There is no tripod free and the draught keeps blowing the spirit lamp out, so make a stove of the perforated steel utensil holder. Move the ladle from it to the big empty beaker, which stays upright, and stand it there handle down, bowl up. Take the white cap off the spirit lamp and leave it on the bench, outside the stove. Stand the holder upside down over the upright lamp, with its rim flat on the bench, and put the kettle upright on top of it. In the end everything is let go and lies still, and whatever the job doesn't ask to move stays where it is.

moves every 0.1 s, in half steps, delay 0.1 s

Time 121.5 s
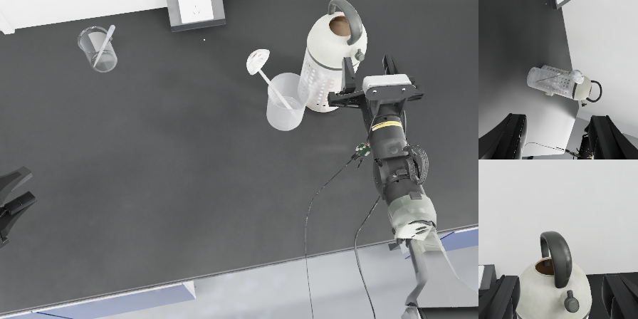C567 R560674368491505599600497509055 L417678310557534574512407534042

hold
hold
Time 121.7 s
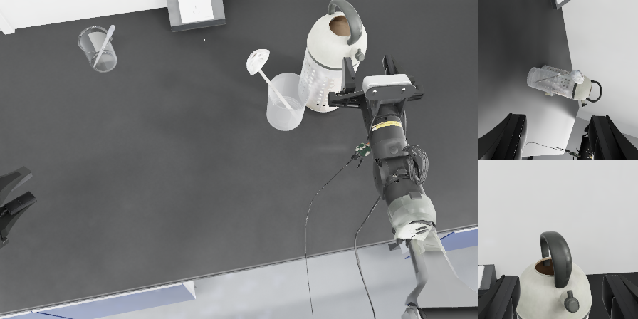C567 R560674368491505599600497509055 L417678310557534574512407534042

done
